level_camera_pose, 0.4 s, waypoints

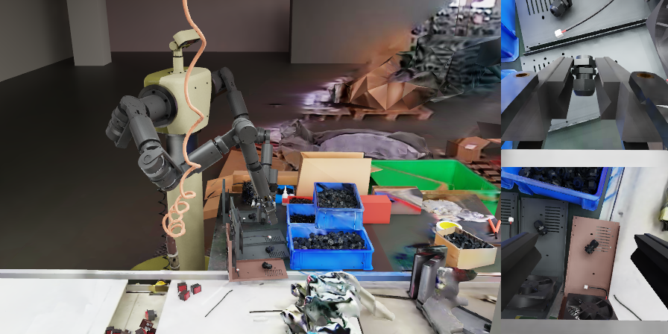R 69 718 1466, 29 96 6, 22 0 -97, 76. L 50 838 1696, -6 84 -54, -99 -1 10, 18. Camera 917, 0 34 94, 100 0 0
R517680617529596506522500403076 L513709674494584446401499510018

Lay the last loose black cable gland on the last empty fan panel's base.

R517680617529596506522500403077 L513719672494584446401500511000
